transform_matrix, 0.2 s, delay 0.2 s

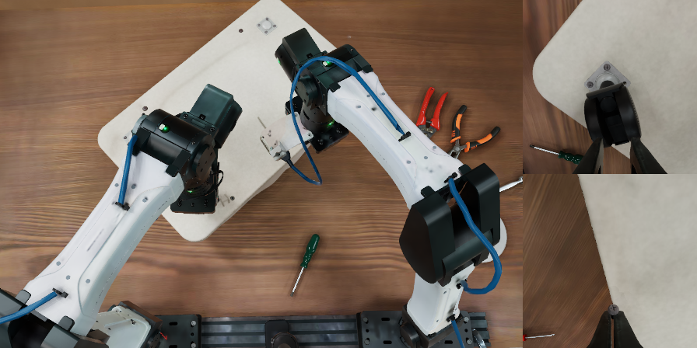R 349 -66 148, 6 1 -100, 86 51 6, 2. L 234 129 199, 7 4 -100, 100 -4 6, 16. Camera 33 26 909, 30 0 -95, -2 -100 -1
right matrix: -0.509 0.858 0.065 0.349 0.860 0.510 0.008 -0.066 -0.026 0.060 -0.998 0.148; gripper: 0.002
left matrix: 0.040 0.997 0.066 0.234 0.998 -0.043 0.039 0.129 0.041 0.065 -0.997 0.199; gripper: 0.016

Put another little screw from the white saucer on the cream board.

right matrix: -0.795 0.604 0.046 0.365 0.606 0.795 0.018 -0.021 -0.026 0.042 -0.999 0.155; gripper: 0.000
